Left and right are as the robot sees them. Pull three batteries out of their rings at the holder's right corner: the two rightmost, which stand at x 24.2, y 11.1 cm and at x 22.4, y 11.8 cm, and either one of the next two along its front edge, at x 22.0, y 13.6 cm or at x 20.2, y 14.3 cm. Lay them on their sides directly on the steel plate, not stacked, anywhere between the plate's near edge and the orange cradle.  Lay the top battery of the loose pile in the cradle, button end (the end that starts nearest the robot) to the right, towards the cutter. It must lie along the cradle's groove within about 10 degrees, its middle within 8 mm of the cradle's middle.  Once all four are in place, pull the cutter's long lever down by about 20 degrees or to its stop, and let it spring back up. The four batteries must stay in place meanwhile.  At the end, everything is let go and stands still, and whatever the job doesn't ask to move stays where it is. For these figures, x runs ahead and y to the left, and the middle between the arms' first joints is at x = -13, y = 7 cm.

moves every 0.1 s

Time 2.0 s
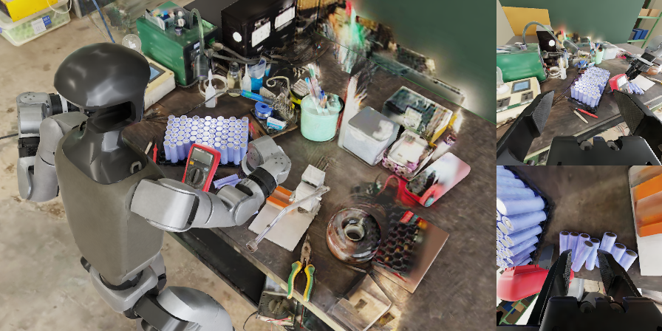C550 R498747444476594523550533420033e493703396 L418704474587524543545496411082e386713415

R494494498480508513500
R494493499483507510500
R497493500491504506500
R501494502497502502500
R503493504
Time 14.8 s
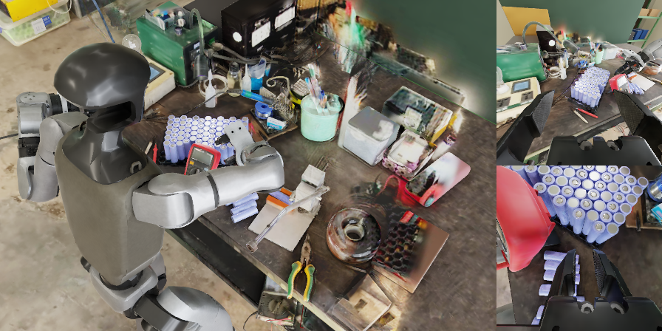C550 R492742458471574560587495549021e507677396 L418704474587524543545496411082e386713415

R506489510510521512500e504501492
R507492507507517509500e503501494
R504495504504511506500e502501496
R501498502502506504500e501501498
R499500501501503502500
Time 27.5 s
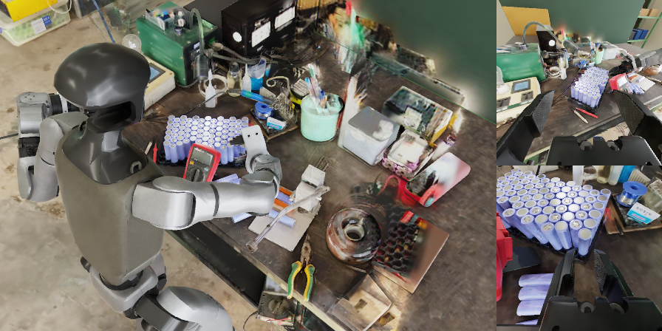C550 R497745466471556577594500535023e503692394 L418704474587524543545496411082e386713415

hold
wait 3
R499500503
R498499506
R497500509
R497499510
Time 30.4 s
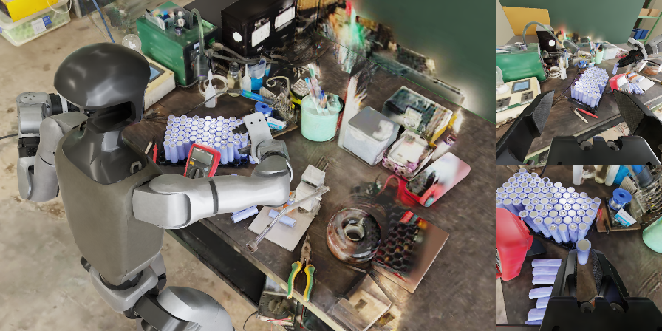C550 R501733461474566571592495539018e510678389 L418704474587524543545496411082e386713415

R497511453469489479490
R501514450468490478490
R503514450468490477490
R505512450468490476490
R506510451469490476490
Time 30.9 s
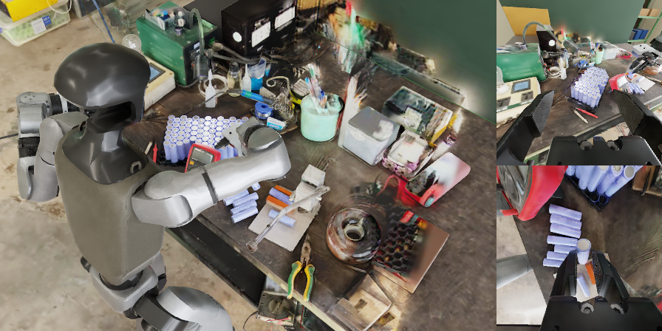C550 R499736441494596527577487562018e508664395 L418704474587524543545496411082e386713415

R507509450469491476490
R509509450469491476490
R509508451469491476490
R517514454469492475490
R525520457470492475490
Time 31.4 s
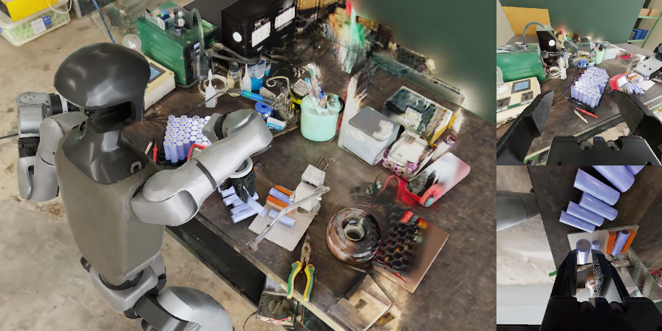C550 R500741422527595486560495580018e499663406 L418704474587524543545496411082e386713415

R530523467475494478490
R533523475481495481490
R526513487490498488490
R518504493496500493490
R511499497499502496490
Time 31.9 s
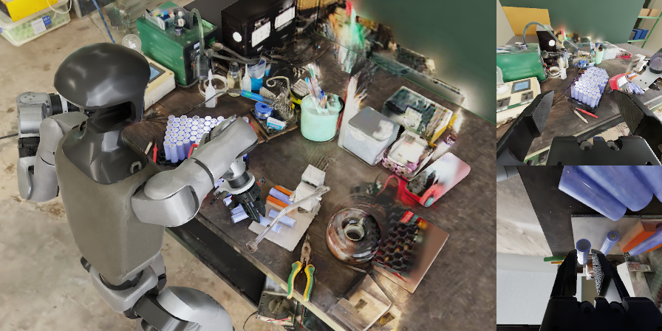C550 R508748415544585471554501584018e493672412 L418704474587524543545496411082e386713415

R507499496499501497490
R507499496499501498490
R506499495
R505500497
R502500498
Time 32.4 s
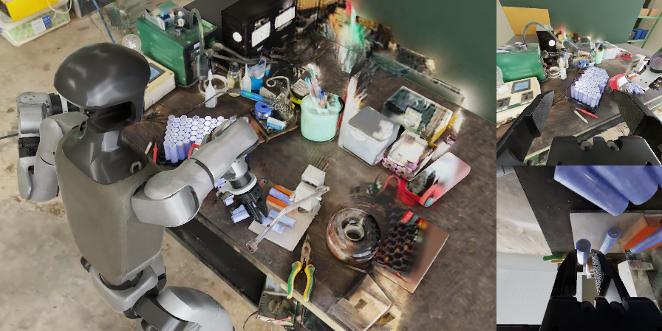C550 R509748415545584470554501584018e494672412 L418704474587524543545496411082e386713415

hold
hold
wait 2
R500503500
R501506499
R502510500
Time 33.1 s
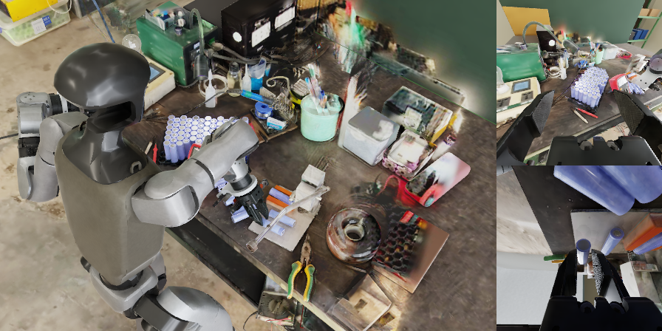C550 R509749414545584469555502584018e494673412 L418704474587524543545496411082e386713415

R502513500
R502513501
R502510501
R502505502
R501502502
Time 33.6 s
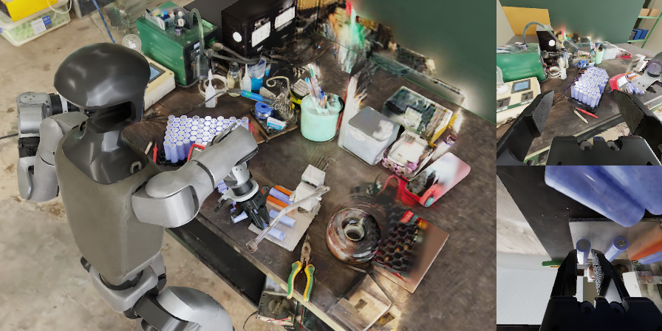C550 R510753413545584469555501584018e493677411 L418704474587524543545496411082e386713415

R500501502500499500514
R500501501500499500510
R499501501500499500507
hold
hold
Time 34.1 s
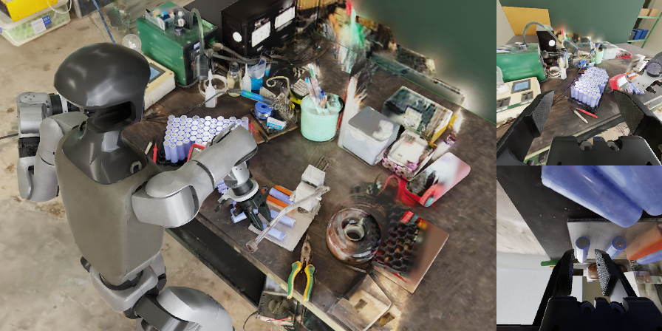C550 R510753414545584470554501584027e493676411 L418704474587524543545496411082e386713415

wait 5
R500493500
R500485500
R490474506507505508494
R480467512514509516494
R473474522520512524500
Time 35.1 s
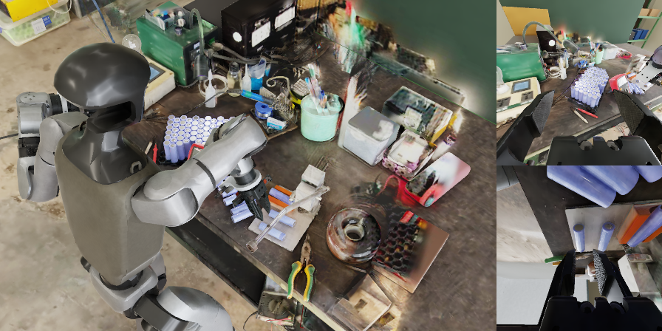C550 R508744416535590476560498580022e498668408 L418704474587524543545496411082e386713415

R468484530523511528500
R472494538525511529500
R476496544526512529500
R478498547527512529500
R481496549527513529500
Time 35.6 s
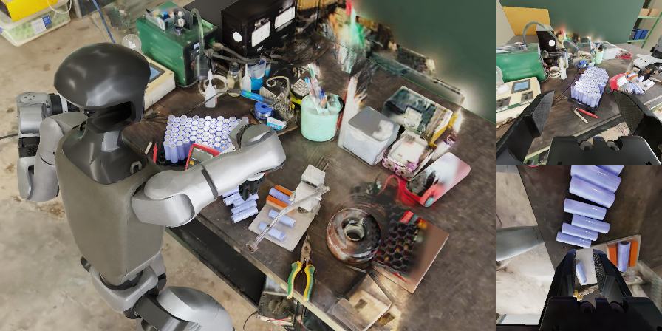C550 R499743430493600506576502565021e507666398 L418704474587524543545496411082e386713415

R482494551528513529500
R483493552529513529500
R484491553529514529500
R486488553529514528500
R486487554530515528500
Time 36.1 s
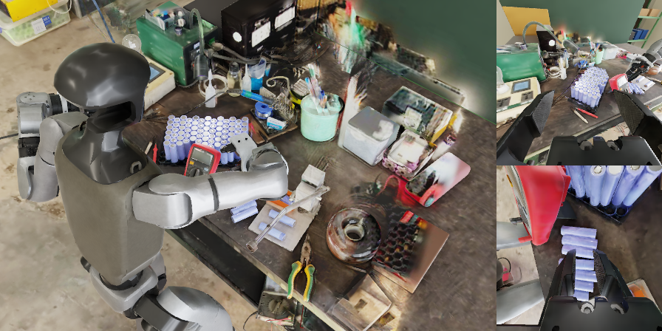C550 R491745447459580543584516551021e508679393 L418704474587524543545496411082e386713415

R486486554530515528500
R487488550526513523500
R490490544521511518500
R497491528513508510500
R504490516508505504500
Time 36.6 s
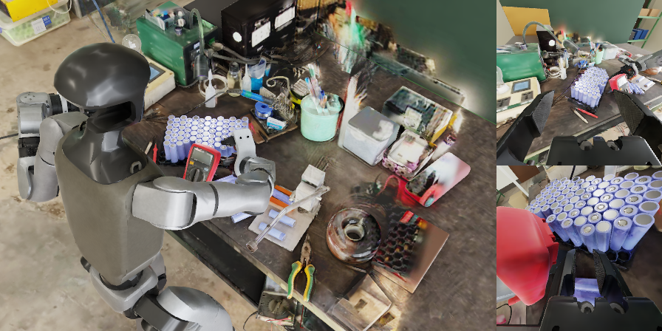C550 R484745463448552568585527545021e501694396 L418704474587524543545496411082e386713415

R507490507504503501500
R502492505503502501500
R501493505502501502500
R502493504
R501495504
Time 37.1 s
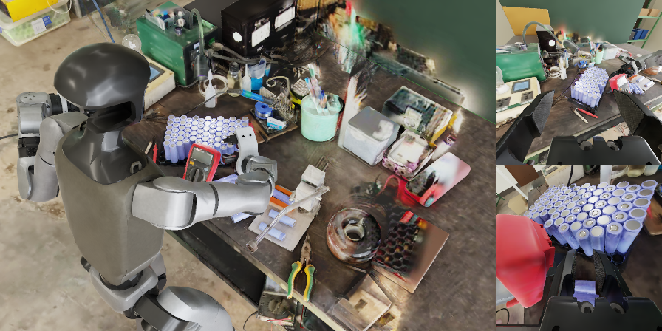C550 R485744464449550570586527544021e501693396 L418704474587524543545496411082e386713415

R500496502
R501498502
hold
hold
hold
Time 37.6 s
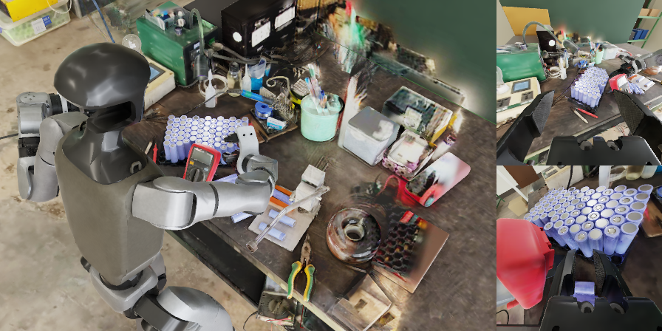C550 R485743464449549570586527544021e501693396 L418704474587524543545496411082e386713415

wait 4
R498500502
R496500504
R495500507
R496500508
R496501506
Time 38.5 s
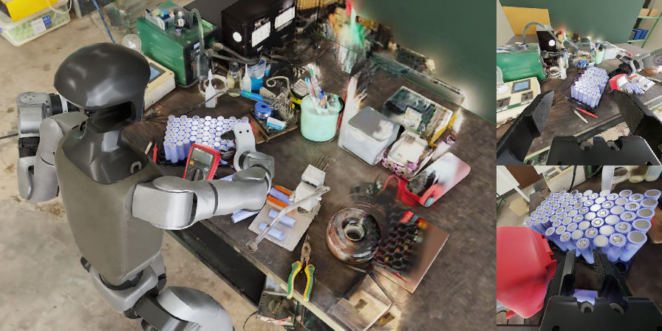C550 R483743466448549570585527545021e500694398 L418704474587524543545496411082e386713415

R496501503
R497500503
R498501503
R498500502500501499479
R498500502500501499479
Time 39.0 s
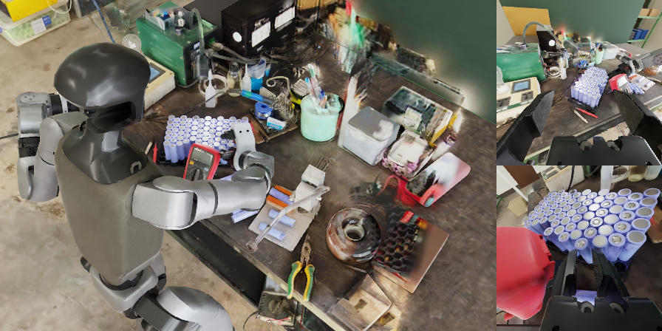C550 R483743467449549570586527544018e499694398 L418704474587524543545496411082e386713415

R497500502500501500482
R498500502500500500483
R497500502501500500483
R497500501
R498500501
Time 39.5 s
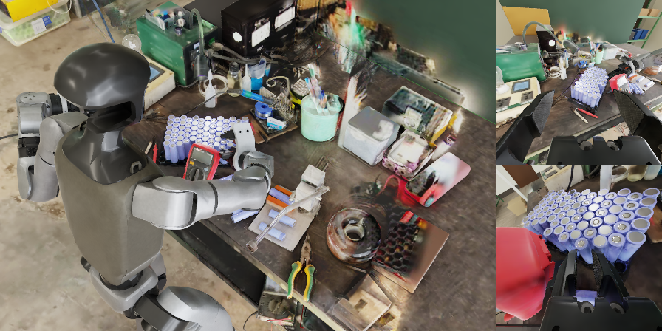C550 R483743467449550570586527543018e500693398 L418704474587524543545496411082e386713415

R498500501
R498500501
R498500501
R498500501
R498500501
R498500501
R498500501
R498500501
R498500501
R498500501
R498500501
R499497501
R501494500
R503483497
R506473495500499499490
R512473483495498496490
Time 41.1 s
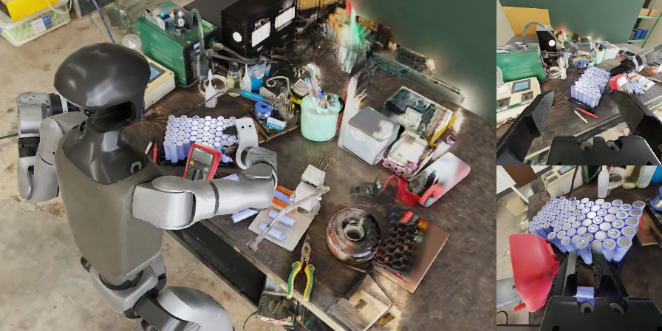C550 R485737466450551570587525543017e504688395 L418704474587524543545496411082e386713415

R516479473490497493490
R515492465482494486490
R508503462475490481490
R506510461471489477490
R511514459470490475490
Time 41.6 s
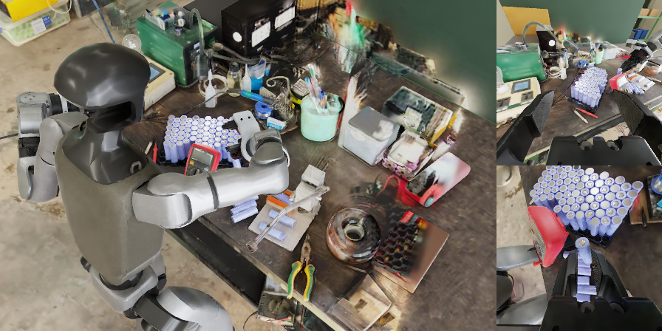C550 R491733453460578547586515548016e509673394 L418704474587524543545496411082e386713415

R513514458470491475490
R515513458470491474490
R516511459470492474490
R518510459470492473495
R520510459470492473500
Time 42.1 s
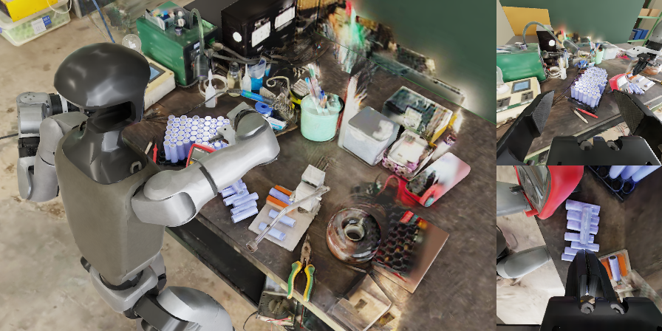C550 R494737438490599505581505558000e503664402 L418704474587524543545496411082e386713415

R522509460470492473500
R500500500500500500500
R500500500500500500500
R499499502
R499503494495497496500
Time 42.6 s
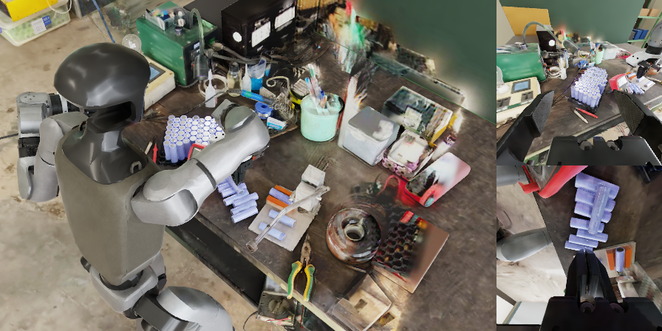C550 R493738434499600492577506563000e499664407 L418704474587524543545496411082e386713415

R508500496498501498500
R506500498
R506500499
R506500500
R505500499
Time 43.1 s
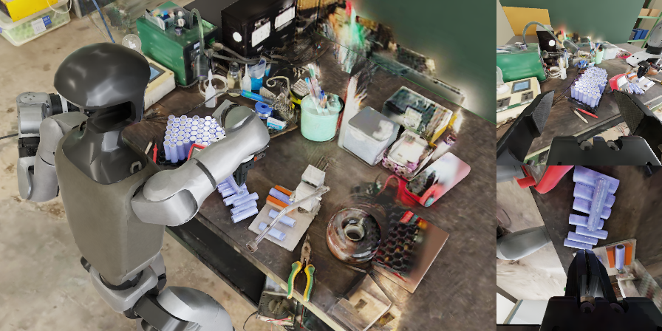C550 R494738433500600491578505563000e499664407 L418704474587524543545496411082e386713415

R504500499
R502500499
hold
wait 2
R498503506501503502532
R496506511502505504532
